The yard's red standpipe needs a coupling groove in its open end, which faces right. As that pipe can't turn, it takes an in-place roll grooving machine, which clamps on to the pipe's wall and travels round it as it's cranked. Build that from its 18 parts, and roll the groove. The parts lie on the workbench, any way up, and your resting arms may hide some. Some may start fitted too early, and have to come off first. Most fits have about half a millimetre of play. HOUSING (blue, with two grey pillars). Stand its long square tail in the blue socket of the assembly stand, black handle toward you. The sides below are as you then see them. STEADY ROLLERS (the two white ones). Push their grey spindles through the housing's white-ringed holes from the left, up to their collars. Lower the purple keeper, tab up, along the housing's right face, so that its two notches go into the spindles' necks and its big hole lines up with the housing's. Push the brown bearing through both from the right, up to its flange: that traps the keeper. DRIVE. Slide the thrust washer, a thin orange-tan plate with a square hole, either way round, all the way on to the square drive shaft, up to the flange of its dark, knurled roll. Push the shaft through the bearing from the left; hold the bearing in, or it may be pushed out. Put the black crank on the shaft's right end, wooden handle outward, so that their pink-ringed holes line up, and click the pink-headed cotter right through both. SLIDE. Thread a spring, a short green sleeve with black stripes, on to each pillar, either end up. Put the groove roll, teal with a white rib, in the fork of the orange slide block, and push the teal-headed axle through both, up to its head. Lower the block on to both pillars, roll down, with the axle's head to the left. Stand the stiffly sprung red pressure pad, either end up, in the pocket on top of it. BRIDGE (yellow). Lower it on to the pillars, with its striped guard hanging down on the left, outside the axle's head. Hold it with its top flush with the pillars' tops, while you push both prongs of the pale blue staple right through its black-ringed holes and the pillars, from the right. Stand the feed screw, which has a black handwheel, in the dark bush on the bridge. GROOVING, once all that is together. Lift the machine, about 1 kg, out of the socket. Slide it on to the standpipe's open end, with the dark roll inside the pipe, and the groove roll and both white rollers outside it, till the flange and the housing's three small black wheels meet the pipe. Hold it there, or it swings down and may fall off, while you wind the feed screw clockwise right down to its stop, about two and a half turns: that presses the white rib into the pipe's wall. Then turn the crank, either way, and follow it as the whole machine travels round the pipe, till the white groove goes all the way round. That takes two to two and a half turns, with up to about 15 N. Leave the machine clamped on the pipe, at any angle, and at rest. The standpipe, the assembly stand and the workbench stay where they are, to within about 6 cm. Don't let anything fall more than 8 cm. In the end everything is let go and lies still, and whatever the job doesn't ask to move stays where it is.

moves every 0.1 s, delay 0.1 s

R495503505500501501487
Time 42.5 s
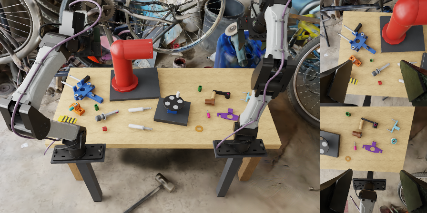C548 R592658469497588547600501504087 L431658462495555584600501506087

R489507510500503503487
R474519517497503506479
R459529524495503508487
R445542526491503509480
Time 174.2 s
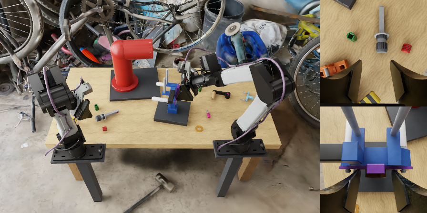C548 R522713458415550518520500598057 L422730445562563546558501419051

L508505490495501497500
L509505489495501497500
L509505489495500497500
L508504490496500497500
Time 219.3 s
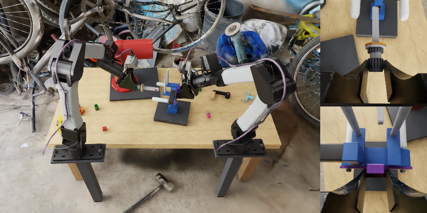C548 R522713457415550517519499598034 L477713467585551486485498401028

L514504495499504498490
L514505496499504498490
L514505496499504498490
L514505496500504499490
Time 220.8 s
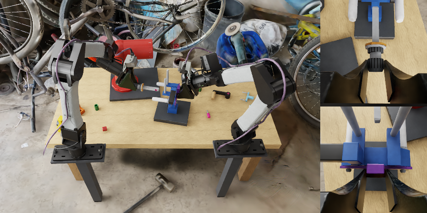C548 R522713457415550517519499598034 L477711466585550483480500402028

L494516498498504498490
L494518500497502499490
L494518501497500499490
L493518501495499499490
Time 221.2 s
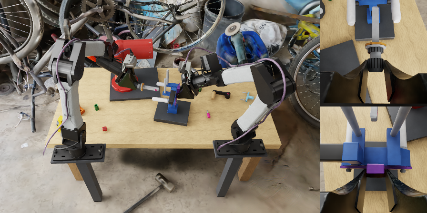C548 R522713457415550517519499598034 L477710466585550481477504403028

L493518500495499500490
L493518500495499500490
L493518500495499500490
L493518500495499500490
L493518500495499500490
L493518500495499500490
L493518500495499500490
L493518500494499500490
L493518500494499500490
L493518500494499500490
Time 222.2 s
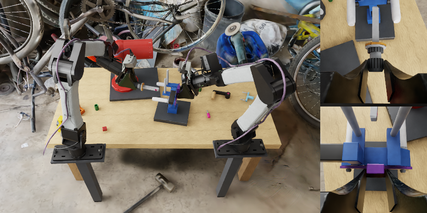C548 R522713457415550517519499598034 L477710466585549481476504403028

L493519501495499500490
L500500500500500500490
hold
L501501496
L501501496
L500501497
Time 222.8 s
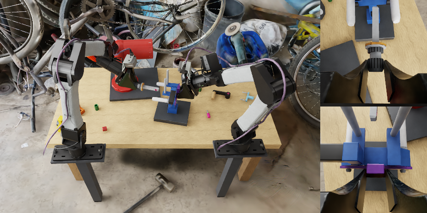C548 R522713457415550517519499598034 L477710466585550481476503403028

L500501497
L501501497
L501501497
L500501497
L502501500502500499490
L504501502504499499490
L505502502505499499490
L506502502506499498490
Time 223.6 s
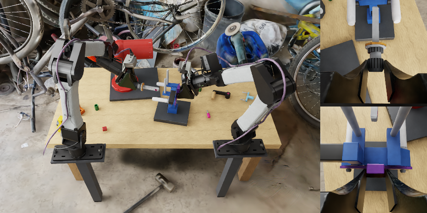C548 R522713457415550517519499598034 L477711466585549482478504403028

L505501500505500499490
L505499499505500499490
L506498497505500499490
L506499497505500499490
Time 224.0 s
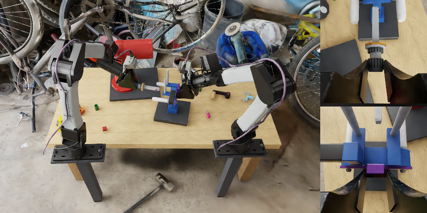C548 R522713457415550517519499598034 L478712468586549486479508402028

L506498495505500499490
L500500500500500500490
L500500500
L497499500
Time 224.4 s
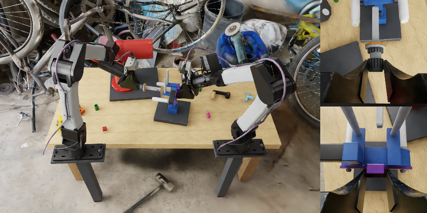C548 R522713457415550517519499598034 L479713468586548486479510403028

L497499500
L497499500
L497499500
L497499500
L497499500
L497499500
L497495501501499500490
L497491502503499499490
L499490504505499499490
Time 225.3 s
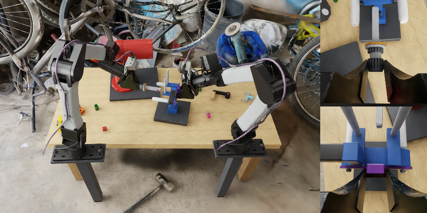C548 R522713457415550517519499598034 L479713467586548486479509403028

L499489504507499498490
L500490504508498498490
L502491503509498498490
L502492502510498498490
L499492501510497498490
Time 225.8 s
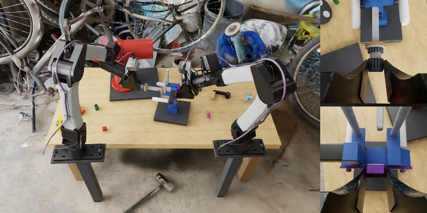C548 R522713457415550517519499598034 L482713467587548486477513404028

L494493502509495498490
L491491504509494499490
L491491503508494499490
L491492502507494500490
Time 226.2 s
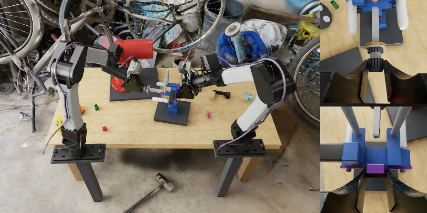C548 R522713457415550517519499598034 L484714465588547488478517404028

L491496498502494501490
L493498497497494502490
L496498497494494503490
L498498497491495504490
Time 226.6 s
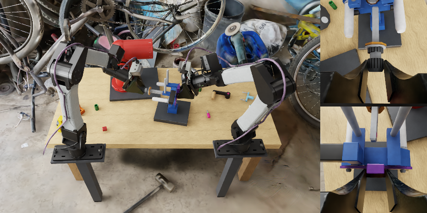C548 R522713457415550517519499598034 L486715463587547486478513403028

L498497502493495503490
L497496507495495502490
L492497507497495502490
L490498506498495502490
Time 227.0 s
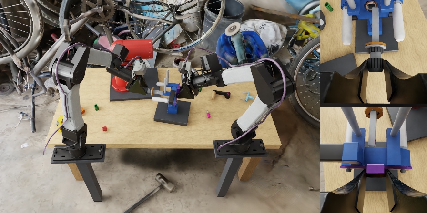C548 R522713457415550517519499598034 L489715463587547484478509403028

L489497506499495502490
L489497506499496502490
L489497506499496502490
L488497506500496502490
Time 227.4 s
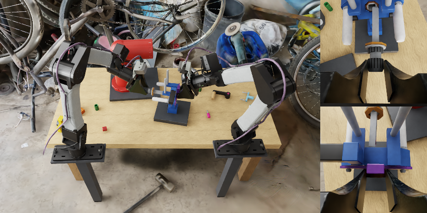C548 R522713457415550517519499598034 L489715463587547484478508403028

L489498504500496502490
L491498504500497501490
L493498503
L496497501
